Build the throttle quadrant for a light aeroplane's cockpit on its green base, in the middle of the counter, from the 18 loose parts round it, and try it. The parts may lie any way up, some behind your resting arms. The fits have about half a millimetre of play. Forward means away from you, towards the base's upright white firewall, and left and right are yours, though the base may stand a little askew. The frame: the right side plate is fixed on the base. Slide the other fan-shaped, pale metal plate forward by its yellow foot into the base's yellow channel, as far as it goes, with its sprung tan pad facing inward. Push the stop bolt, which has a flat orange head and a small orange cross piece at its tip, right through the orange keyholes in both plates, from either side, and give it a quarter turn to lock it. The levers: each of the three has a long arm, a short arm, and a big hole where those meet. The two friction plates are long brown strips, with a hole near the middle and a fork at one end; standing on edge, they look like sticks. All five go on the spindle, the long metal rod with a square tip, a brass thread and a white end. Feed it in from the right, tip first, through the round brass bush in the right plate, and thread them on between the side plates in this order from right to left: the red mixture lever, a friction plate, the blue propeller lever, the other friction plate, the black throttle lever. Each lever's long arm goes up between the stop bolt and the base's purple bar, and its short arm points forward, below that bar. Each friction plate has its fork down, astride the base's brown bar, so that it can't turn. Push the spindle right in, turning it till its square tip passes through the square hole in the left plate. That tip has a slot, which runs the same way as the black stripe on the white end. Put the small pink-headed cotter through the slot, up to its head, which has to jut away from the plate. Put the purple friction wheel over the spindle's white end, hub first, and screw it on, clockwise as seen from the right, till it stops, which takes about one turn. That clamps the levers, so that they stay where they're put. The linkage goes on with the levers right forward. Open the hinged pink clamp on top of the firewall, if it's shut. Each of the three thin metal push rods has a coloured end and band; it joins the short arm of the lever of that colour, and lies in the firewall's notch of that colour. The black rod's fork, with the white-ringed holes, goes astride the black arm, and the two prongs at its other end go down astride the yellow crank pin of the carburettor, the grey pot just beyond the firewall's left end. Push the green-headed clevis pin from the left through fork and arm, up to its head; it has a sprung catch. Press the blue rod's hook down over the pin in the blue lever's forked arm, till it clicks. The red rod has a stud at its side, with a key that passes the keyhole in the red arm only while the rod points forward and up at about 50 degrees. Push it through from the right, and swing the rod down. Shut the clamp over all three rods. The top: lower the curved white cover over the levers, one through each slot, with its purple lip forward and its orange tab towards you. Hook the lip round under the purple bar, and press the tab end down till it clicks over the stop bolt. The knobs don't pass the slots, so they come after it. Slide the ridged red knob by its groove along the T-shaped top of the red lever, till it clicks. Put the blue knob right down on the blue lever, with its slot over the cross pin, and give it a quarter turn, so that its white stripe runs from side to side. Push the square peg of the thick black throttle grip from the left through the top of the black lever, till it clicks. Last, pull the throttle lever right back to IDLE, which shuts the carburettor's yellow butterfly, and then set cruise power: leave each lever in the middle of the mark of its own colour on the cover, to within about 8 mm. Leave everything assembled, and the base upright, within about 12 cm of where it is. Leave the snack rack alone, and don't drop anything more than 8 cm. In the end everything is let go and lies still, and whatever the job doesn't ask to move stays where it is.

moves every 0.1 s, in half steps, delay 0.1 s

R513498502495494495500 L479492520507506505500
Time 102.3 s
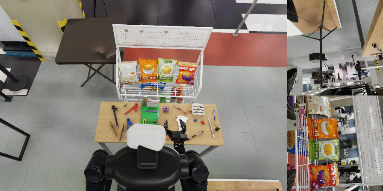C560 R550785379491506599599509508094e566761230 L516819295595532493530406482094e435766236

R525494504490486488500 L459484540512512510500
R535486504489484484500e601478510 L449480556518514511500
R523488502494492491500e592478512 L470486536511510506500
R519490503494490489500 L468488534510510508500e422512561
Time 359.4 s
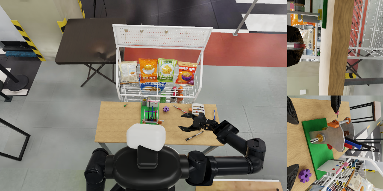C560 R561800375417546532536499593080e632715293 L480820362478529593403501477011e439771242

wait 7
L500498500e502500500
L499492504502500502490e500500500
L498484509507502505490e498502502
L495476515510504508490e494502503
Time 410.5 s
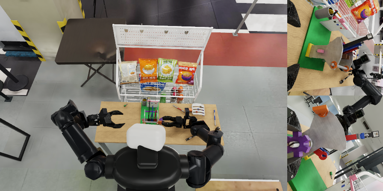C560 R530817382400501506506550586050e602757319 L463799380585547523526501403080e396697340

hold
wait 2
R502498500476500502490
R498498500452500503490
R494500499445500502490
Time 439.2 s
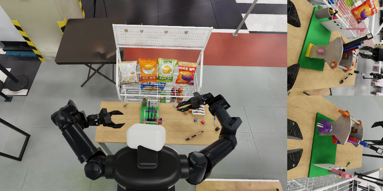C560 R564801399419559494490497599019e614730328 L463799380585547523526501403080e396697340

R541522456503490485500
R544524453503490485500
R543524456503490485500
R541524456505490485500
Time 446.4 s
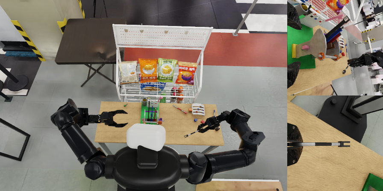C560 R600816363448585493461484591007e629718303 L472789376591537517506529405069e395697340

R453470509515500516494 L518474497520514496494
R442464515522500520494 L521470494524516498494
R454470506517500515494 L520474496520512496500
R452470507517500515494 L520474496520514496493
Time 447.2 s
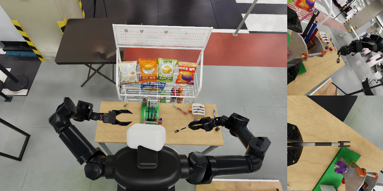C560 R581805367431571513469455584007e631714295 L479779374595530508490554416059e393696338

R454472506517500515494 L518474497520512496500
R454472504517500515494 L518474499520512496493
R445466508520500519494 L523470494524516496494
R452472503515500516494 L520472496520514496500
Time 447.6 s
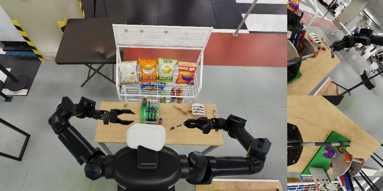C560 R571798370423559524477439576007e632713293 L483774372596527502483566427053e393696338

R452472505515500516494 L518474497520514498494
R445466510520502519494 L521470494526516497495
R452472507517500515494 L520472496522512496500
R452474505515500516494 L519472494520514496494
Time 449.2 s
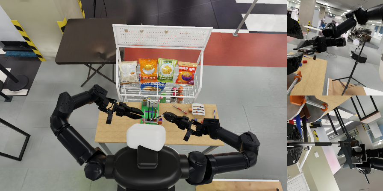C560 R530773378410499544518407533008e629720301 L497755367595525480471593479034e395692338

R478488504507500507493e494500521
R477484506509502506493
R474486503508500509493
R480488502505500507493
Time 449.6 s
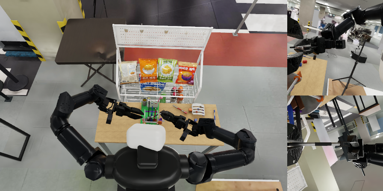C560 R525770379411490544524407528008e628721305 L497755367595525480471593479034e395691338

R486494503505500503493
R488490502505500503493
R486490503505500505493
R486490503507500505493
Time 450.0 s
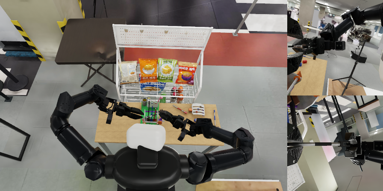C560 R523768379411486544527407524008e627722307 L497755367595525480471593479034e395691338

R486492503505500503493
R492494501
R496496501
hold
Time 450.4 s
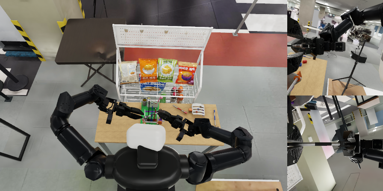C560 R521767380412483544528407522008e626723309 L497755367595525480471593479034e395692339

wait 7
L514502497500502500500
L524506496498506498500
L524506496498506498500
L518508497
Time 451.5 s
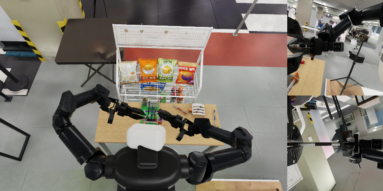C560 R521767380412483544529407522008e626723309 L500756366594524477471593479034e397692341

L514504497
L514502497498502498500
L512504498
L512504498
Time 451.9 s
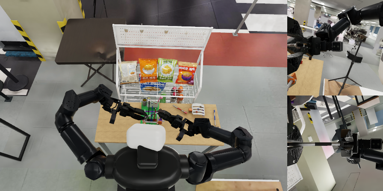C560 R521767380412483544529407522008e626723309 L503757366594524475471593479034e400693343

L512502498
L510500498
L504502499
L500502500500500500467
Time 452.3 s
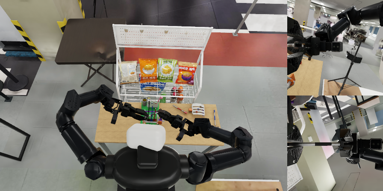C560 R521767380412483544529407522008e626723309 L504757365594523475471593479033e401693343

L500500500500500500467
L500500500500500500476
L500502500500500502486
L500502500500500502486
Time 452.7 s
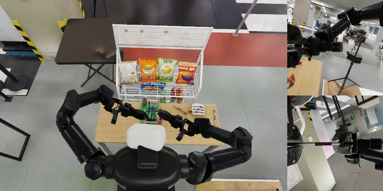C560 R521767380412483544529407522008e626723309 L505757365594523475471593478015e401693343

L500502500500500500486
hold
hold
hold
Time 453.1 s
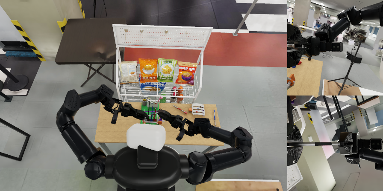C560 R521767380412483544529407522007e626723309 L505757365594523475471593479015e401693343

hold
R498500498500500500514
R498500498500500500512
R500500498500500500510
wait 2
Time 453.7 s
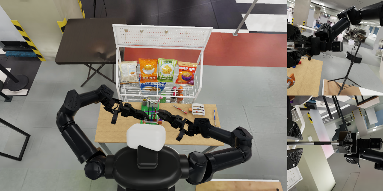C560 R520767380412483543529407522018e626723309 L505758365594523475471593478015e401693343

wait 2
R517504493
R530506486
R532510486
R517508493
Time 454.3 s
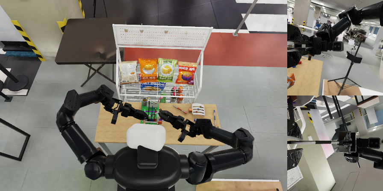C560 R524767378412483543529407521018e627723307 L505758365594523475471593479015e401693343

R515508495
R517506493
R517508493
R515506493
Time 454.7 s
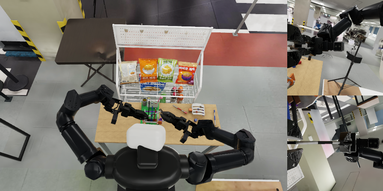C560 R527768377412483544529407522018e628722305 L505758365594523475471593479015e401693343

R515506493
R515508493
R513506494
R509506496
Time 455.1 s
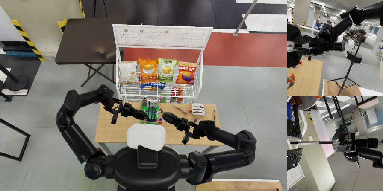C560 R530768375412483543529407522018e628721304 L505758365594523475471593479015e401693343

R504504499
R502504498
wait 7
R509504496497500486500 L512508500514500510490
R521508492495502474500 L524518500528500517490
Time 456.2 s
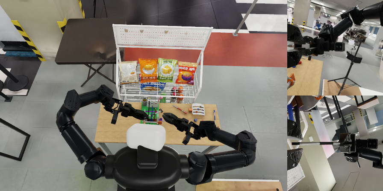C560 R531769374411486544526406523018e629720302 L505759366594526476470593480015e401692343

R522498496497504470500 L530512497534500518490
R513498495496502466500 L528516495534500518490
R509494496496502466500 L527514493532500519490
R509494496496502468500 L529516493532500519490
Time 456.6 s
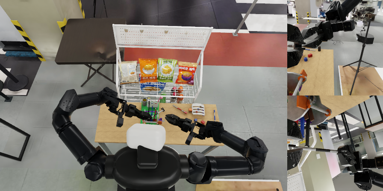C560 R535772373411510545503404527018e632713291 L511763366589543485457590502015e400685340

R511494496496502468505 L529516493532500519490
R512494498496502466505 L531516492532502519490
R511494496496502466505 L531516492532502519490
R509494496496502466500 L531516492534500518490
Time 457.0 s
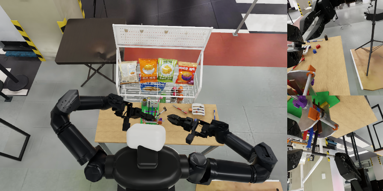C560 R539774371418535546479408532022e633708282 L517767366582558499444580522015e402678339

R509496496496502466500 L531516492534500518490
R509494496496502466500 L533516490532502519490
R511496496496502466500 L533516492532502519490
R511494496496502466500 L533516492532502519490
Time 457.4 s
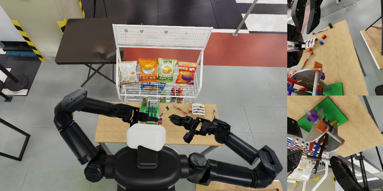C560 R543775370434560545453420538024e632705277 L523772366571568518431560541015e411673341

R504492497499500482500 L533516490532502519490
R494490501 L533516490532502519490
L530518488528502517490
L526516489523502512490
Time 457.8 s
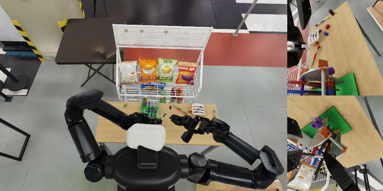C560 R544774369439565544447424539024e632704276 L528775366562571533425541551015e423671345

L523512492518502511490e547520522
L513508492509502506490e513526518
L515504495509502502490
L514506501511500504490
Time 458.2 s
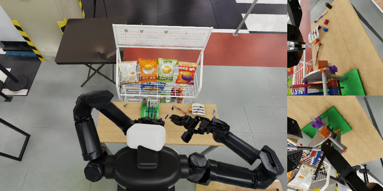C560 R544774369439565544447424539024e632704276 L532777365556571542422529556015e433673349

L515510495511500506490e527526515
L513508495512500508490e520534519
L517506495511502506490
L513502495509502502490
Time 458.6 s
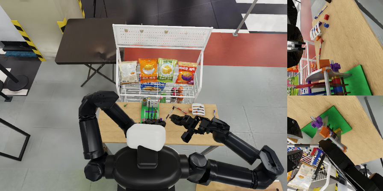C560 R543774369439565544447424538024e632704276 L534778365553570548421520557015e437677351

L506502497e496520509
Le487520508
L506500499
L506498499
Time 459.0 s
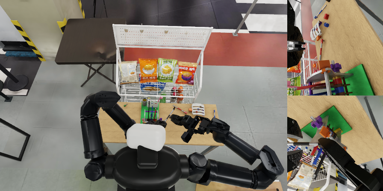C560 R543774370439565544447424538024e632704276 L535779365552570550421518558015e438679352

hold
hold
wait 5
R493508505
R486516511
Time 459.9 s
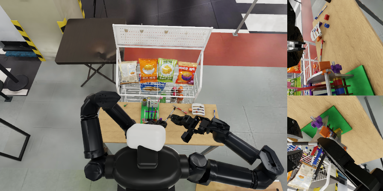C560 R543774371439565545447424538024e632705277 L535779365552569550421518558015e438679352

R485520507498500502500
R489516504
R492516503
R492514501
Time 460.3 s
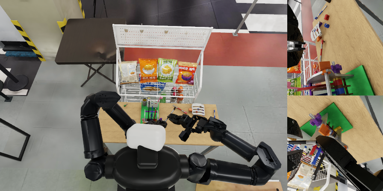C560 R541777372438564545448424538024e633706281 L535779365552569550421518558015e438679352

R494512501
R492512501
R492512503
R496508499
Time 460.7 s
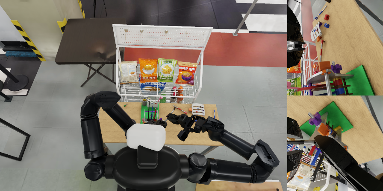C560 R539778373438564545448424538024e633707283 L535779365552569550421518558015e438679352

R500506498
R500504498500500500476
R499504496500500500476
R499504496500500500484
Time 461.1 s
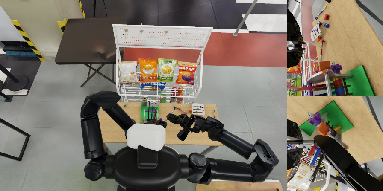C560 R539779374438564545448424538012e633707284 L535779365552569550421518558015e438679352

R497500494500500502493
R497500494500500502493
R497500496498500500493
R495500497
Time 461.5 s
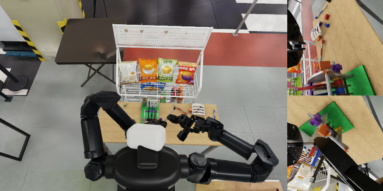C560 R539779374438564545448423538008e633707284 L535779365552569550421518558015e438679352

R495498497
R497498496
R497498496
R495498497
R495498497
R497498496
R497498496
R495498497
R495498497
R495498497
R495498497
R497498496
R498498498 L500500500500500500514
R496498499 L500500500500500500512
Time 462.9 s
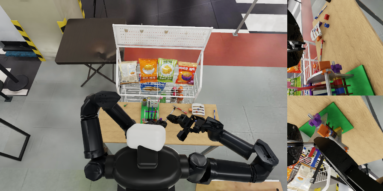C560 R539780373439565545448424539008e633707284 L535779365552569550421518558015e438679352

R498498498 L500500500500500500510
L497500505
L497500505
L497500505
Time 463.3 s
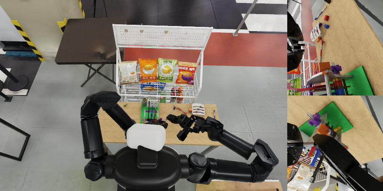C560 R539779373438565545448424539008e633707284 L535779364553569549421519559025e437679352

L497500505
L486484492
L474470480
L471462475e449494489
L471460477e443500490
L487476484
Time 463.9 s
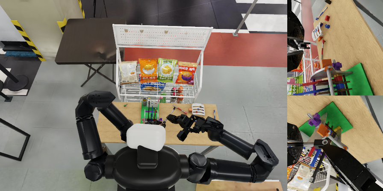C560 R539779373438565545448424539008e633707284 L530773361552570550421518558025e432677351

L497492494
hold
hold
R489494527510488500493 L485502507489492496500
R478490555520478500493 L470506512478484492500
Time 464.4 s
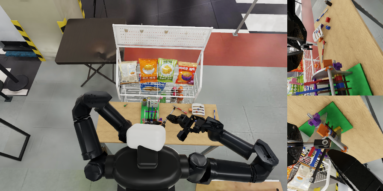C560 R538779374437564544448423537008e633708285 L529771359552570549420520557025e427678350

R490494547516486499493 L477504508484488493500
R492494546514486499493 L479510510484488493507
R480490559520478498493 L472516515476484490507
R491494549514486499493 L481512516482488493505
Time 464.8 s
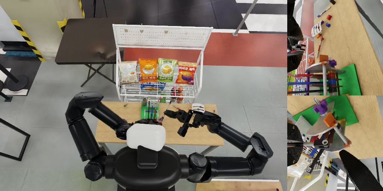C560 R533777385430557542443419515008e631711296 L523773362552574543416534543030e416682348

R490494547514486499493 L481510516482488491505
R482492558520478498493 L475516517475484488500e444534482
R488492547514486499493 L479510518484486493500
R493494550516488499493 L480510514482488491505
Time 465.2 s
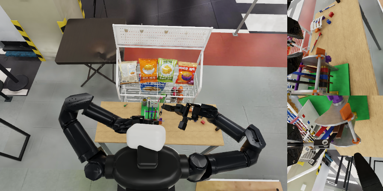C560 R530775393425553540443418501008e629713306 L519775365553576539416543532033e407686345

R480492559522478498493 L475514517475484488500
R488492547514486499493 L479510520482486493500
R493492550514488499493 L481510516482488493500
R482494558520478498493 L475514519475484488500
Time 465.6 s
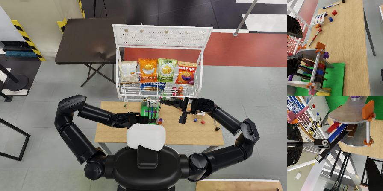C560 R527773403420548536444419484008e625715315 L515777368555577533416552518037e400690342

R486492547514486499493 L479512518484486493500
R488496547512490498493 L479512516482486493506
R475500551516482499493 L473516517473482489506
R456508551514484499493 L465516529471478487508
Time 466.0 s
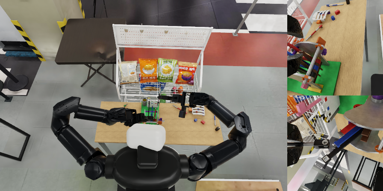C560 R522772412416544531447422467008e619716325 L510780371557578527419559501040e395693338

R453520541510492498493e456500551 L466516525471480487506
R445532522e463504541 L466518527471478487507
R448544514498500498493 L466518527471478487505
R460554503492500499493 L468518526471480487506
